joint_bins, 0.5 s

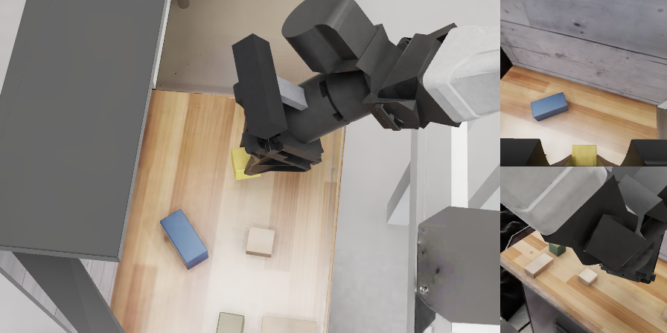R joints -25 91 39 5 -30 -30, 351 -90 74, 76 20 -62, 28 -96 3, 24. Camera 318 249 831, 4 -40 -92, -99 -11 0

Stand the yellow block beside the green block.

186 112 102 153 189 187 46
